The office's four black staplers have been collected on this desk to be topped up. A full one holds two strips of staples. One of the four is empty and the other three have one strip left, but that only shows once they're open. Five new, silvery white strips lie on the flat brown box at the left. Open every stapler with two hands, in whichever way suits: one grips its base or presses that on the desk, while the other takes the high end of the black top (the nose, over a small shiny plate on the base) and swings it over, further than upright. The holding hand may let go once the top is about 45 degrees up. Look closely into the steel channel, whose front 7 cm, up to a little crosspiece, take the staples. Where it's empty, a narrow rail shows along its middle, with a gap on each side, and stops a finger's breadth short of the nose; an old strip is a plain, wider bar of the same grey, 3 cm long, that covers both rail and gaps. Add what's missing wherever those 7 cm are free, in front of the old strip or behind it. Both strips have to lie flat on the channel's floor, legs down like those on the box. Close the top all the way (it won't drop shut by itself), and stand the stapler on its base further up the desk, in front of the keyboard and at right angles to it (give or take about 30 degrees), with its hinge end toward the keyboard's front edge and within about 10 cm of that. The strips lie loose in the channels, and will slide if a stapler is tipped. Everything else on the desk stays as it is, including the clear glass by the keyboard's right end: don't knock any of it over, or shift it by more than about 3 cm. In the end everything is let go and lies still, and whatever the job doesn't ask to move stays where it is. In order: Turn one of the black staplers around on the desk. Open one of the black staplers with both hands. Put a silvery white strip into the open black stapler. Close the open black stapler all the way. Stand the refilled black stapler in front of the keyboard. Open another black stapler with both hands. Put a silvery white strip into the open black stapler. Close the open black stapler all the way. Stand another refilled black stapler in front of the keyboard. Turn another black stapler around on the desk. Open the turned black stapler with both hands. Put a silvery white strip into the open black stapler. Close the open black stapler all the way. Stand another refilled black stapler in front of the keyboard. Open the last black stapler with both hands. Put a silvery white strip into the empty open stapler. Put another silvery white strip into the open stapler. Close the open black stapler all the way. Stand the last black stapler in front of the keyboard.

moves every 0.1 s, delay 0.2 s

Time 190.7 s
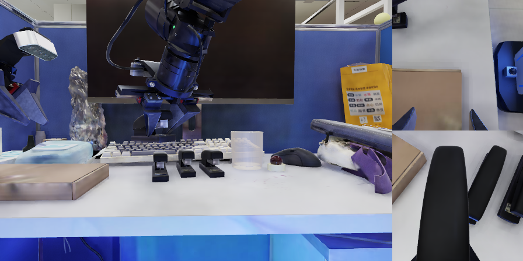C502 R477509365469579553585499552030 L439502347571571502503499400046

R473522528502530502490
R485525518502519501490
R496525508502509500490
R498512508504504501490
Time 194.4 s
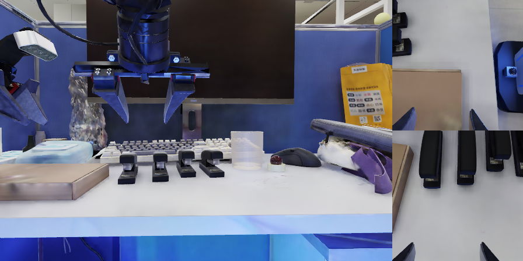C502 R479502345488577562598499520055 L439502347571571502503499400046

R500498501
hold
hold
hold
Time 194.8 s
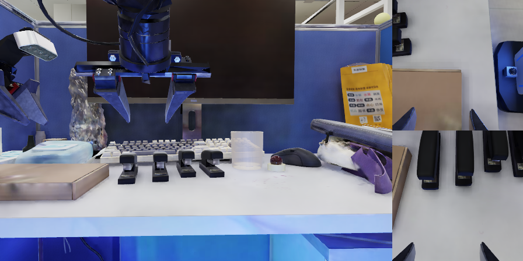C502 R480502345488577563598499520055 L439502347571571502503499400046

hold
hold
hold
hold
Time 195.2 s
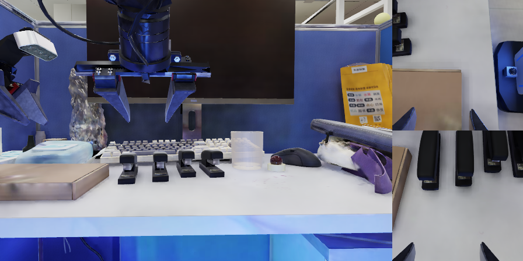C502 R480502345488577563598499520055 L439502347571571502503499400046

hold
hold
hold
hold
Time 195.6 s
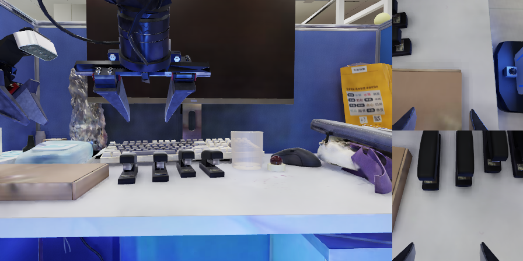C502 R480502345488577563598499520055 L439502347571571502503499400046

hold
hold
hold
hold
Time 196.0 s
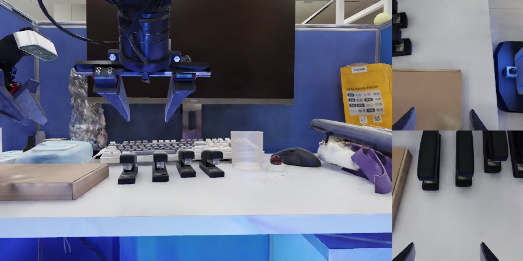C502 R480502345488577563598499520055 L439502347571571502503499400046

done
